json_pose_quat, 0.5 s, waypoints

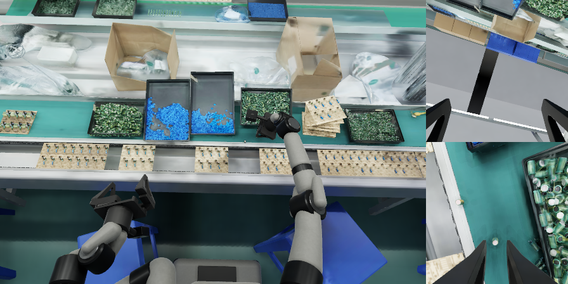R 633 -149 33, 9 36 -93, 97 -25 0, 20. L 277 255 380, 93 3 -37, -15 94 -30, 89. Camera 42 46 1064, 47 0 -88, 3 -100 2
{"right": {"position": [0.633, -0.149, 0.033], "rotation": [0.118, -0.776, -0.601, -0.151], "gripper": 0.020}, "left": {"position": [0.277, 0.255, 0.380], "rotation": [0.557, -0.148, 0.813, -0.081], "gripper": 0.089}}

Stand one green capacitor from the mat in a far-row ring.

{"right": {"position": [0.631, -0.151, 0.018], "rotation": [0.116, -0.776, -0.601, -0.151]}, "left": {"gripper": 0.090}}
